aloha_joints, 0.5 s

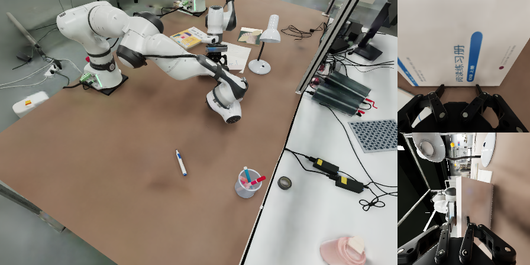R joints -16 72 29 -69 46 80 -43, 553 -229 130, -54 84 2, 2 3 -100, 39. L joints -50 58 -6 -83 14 162 -7, 473 -137 8, 22 -34 -91, -83 -55 0, 88. Camera 861 -1163 862, -24 54 -80, 88 47 6
[-0.874, 1.012, -0.112, -1.442, 0.248, 2.827, -0.126, 0.99, -0.275, 1.261, 0.508, -1.202, 0.801, 1.405, -0.751, 0.44]

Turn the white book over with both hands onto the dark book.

[-0.877, 1.008, -0.106, -1.451, 0.251, 2.844, -0.124, 1.00, -0.213, 0.941, 0.428, -1.469, 0.667, 1.690, -0.725, 0.59]
